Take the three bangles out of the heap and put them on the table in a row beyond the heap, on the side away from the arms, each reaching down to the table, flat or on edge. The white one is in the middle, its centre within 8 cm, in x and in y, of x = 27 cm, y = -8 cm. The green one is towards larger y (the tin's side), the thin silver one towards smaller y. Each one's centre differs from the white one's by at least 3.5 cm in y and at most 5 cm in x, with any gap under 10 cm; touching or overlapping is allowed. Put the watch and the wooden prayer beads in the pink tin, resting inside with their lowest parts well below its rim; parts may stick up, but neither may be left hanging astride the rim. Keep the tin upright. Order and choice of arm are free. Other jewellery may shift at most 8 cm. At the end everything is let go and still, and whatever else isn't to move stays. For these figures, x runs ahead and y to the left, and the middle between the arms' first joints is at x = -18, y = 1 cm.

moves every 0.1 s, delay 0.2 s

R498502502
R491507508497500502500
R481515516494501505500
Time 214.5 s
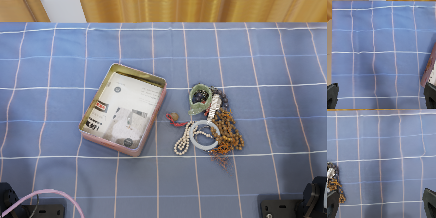C563 R588606343499588547600501500090 L410605340499588548600500501090

R467526525491502508500
R456534530488504509500
R445540531486506509500
R435547527484508508500
R426552521483510506500
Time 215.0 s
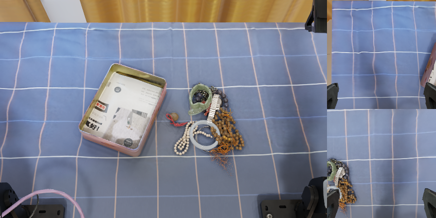C563 R576614351493593537600507501090 L410605340499588548600500501090

R421555512483512503500
R420558503483513500500
R423559493484514497500
R430556486487514495500
R439550481490514493500
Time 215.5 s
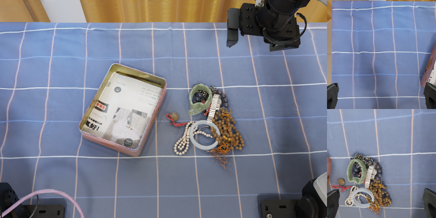C563 R543638355490599512599511495090 L410605340499588548600500501090

R451543479492513493500
R464534481494511493500
R479522487497509494500
R492511495499507496500
R500503499500505497500
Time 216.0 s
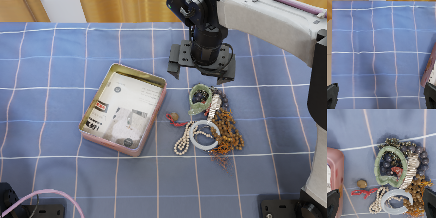C563 R519657347497600499599502486090 L410605340499588548600500501090

R503502500499503497500
R504502499499502497500
R504502499499501497500
R504502499499501497500
R503502499499501497500
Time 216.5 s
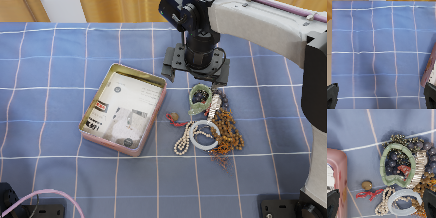C563 R518658347498600500598502481090 L410605340499588548600500501090

R503501498
R502500498
R501499498
hold
hold
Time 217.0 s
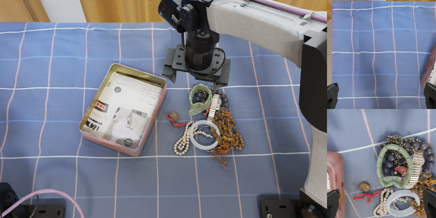C563 R518659346500600500598499480090 L410605340499588548600500501090

hold
hold
R499504500500497500460
R498508501500496500460
R498519501500494500461
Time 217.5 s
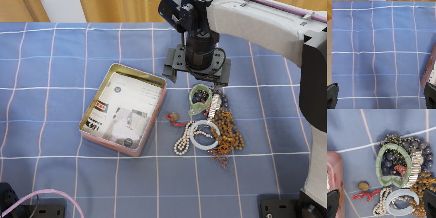C563 R519659346501600499598499480071 L410605340499588548600500501090

R497530502500492501481
R498536501500493500490
R499538501500495500500
R498530502501496501500
R498522502501497502500
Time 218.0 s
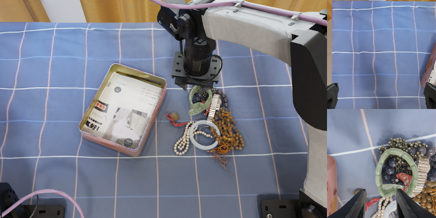C563 R518666346502600498599498484032 L410605340499588548600500501090

R498513502502498502500
R498509501
R500507499
R501506498
R501506497
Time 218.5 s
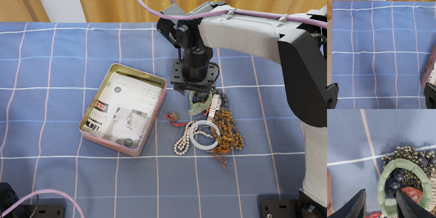C563 R518672347501600499599499486032 L410605340499588548600500501090

R502505497
R501504498499498500468
R500502499499498500468
R500501500500499500489
R500501499500500500494
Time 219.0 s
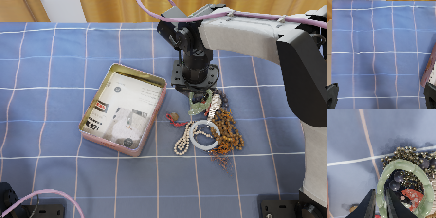C563 R518673347501600499599499486009 L410605340499588548600500501090

R500501499500500500494
R500500500499500500494
R500494499
R500487499
R500478500
R500469500
R499470501
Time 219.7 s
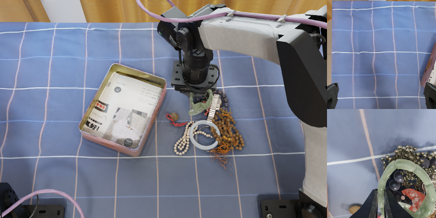C563 R518673346501600499599499487006 L410605340499588548600500501090

R500475500
R500480500
R499481501
R497481503503500503494
R497482503503500503494
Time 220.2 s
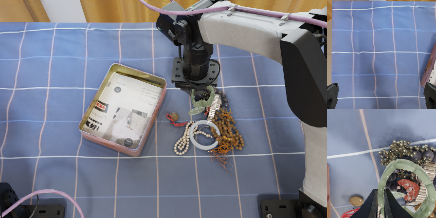C563 R519669346503600496599496488006 L410605340499588548600500501090

R497482503503500503494
R497483503503501503494
R497488503502501502494
R499495501
hold
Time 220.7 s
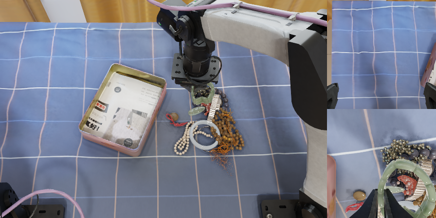C563 R518665347501600499599499488006 L410605340499588548600500501090

R501503499
R501503499
R501503500
R501503500
R501503500
R501503500
R501503500
R501503500
R500503500
R500502499
R500502499
R501502500
R501502500
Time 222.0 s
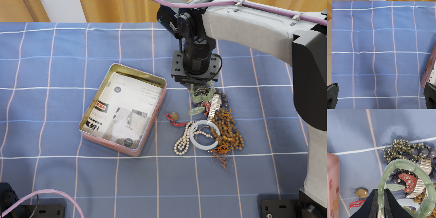C563 R518664347501600499599499487006 L410605340499588548600500501090

R500502500
R500502499
R500502499
R494502511503499499494
R487502522506499499494
R480501535509499499494
R475497543511499499494
R474494545513499499494
R475494544513499498494
R478496542512500497494
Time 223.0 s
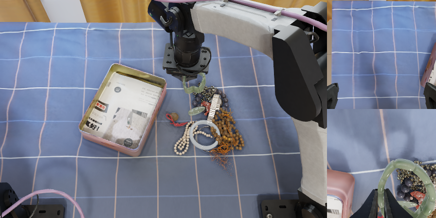C563 R511666358500600507599500487006 L410605340499588548600500501090

R479497541511500497494
R487497528508500497494
R490502522507500496494
R492506518507500496494
R490509520508499497494
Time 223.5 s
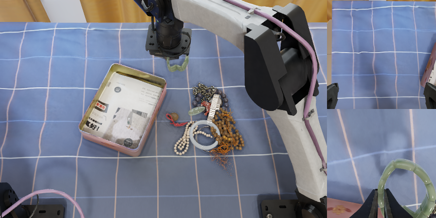C563 R503667371501599517599501487006 L410605340499588548600500501090

R491507515506499498494
R492505513506499499494
R492503513506499500494
R493504511506499500494
R494506509505499500494
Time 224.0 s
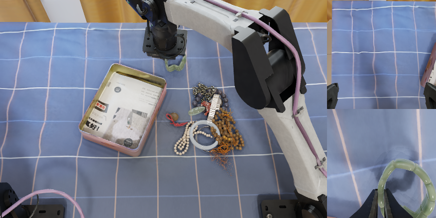C563 R502672375504598520599498487006 L410605340499588548600500501090

R495508508504499499494
R497510505503499499494
R498512504502499498494
R498510503
R498507504502500498494
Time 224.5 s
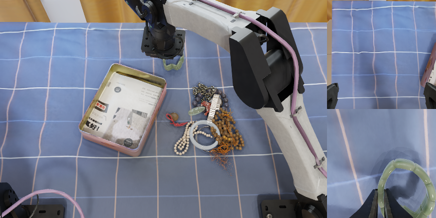C563 R501674377503598522599500487006 L410605340499588548600500501090

R498504503503500499494
R498504503503499499494
R498504503503499498494
R498504503503499499518
R498504503502499499518
R498504503502499499514
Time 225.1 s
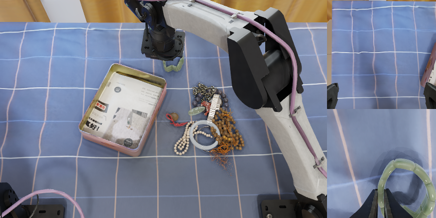C563 R501675377503597522599499487007 L410605340499588548600500501090

R498500502
hold
hold
hold
hold
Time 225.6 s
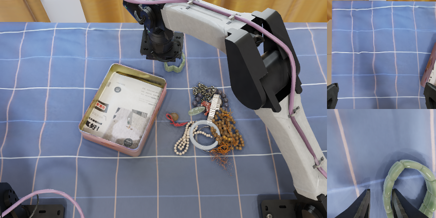C563 R500676377504597524599499487023 L410605340499588548600500501090

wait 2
R501484500
R501469500
R506459494498502501500
R514457486496503501500
R525467473493504501500
R530469466493505502500
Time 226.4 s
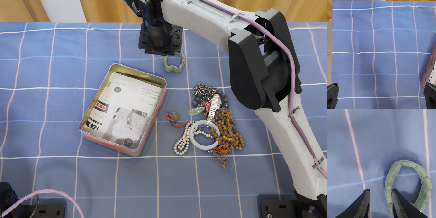C563 R500670378504597524599499488023 L410605340499588548600500501090

R533474462494506504500
R532479465494507505500
R530483468495507506500
R528486470496507507500
R527486469496507507500
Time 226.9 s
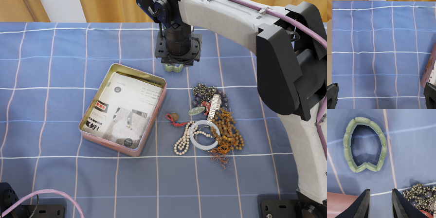C563 R512665363508599514599494485023 L410605340499588548600500501090

R527486469496507507500
R516486481498506507500
R515488482498506507500
R514490482498506506500
R517491479497505505500
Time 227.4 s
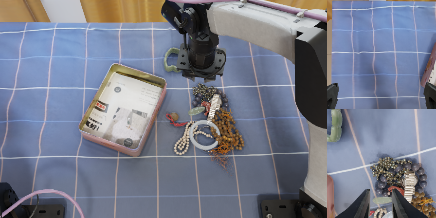C563 R523663352506600507598495480023 L410605340499588548600500501090

R512489485498505505500
R510489488498505505500
R509491487498505505500
R510492486498504504500
R509491487498504504500
